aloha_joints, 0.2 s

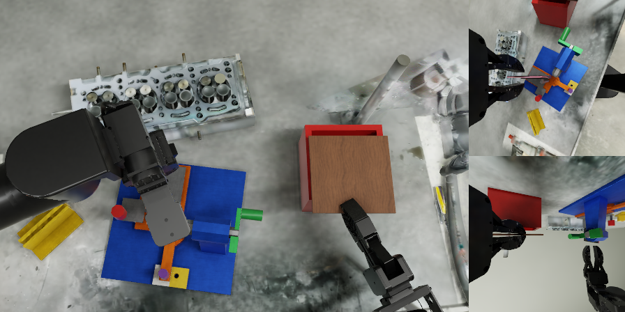R joints 54 -24 -8 -133 72 -9 -15, 329 -206 129, 94 34 -1, 1 0 100, 5. L joints -91 50 -85 -121 -11 -2 -93, 408 130 194, 15 5 -99, -30 95 0, 30. Camera 156 16 993, 32 -3 -95, -9 -100 0
[-1.580, 0.866, -1.488, -2.104, -0.196, -0.037, -1.620, 0.28, 0.940, -0.414, -0.140, -2.328, 1.261, -0.160, -0.269, 0.05]

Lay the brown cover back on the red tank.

[-1.554, 0.862, -1.516, -2.091, -0.236, -0.037, -1.583, 0.29, 0.922, -0.412, -0.124, -2.291, 1.274, -0.162, -0.293, 0.00]
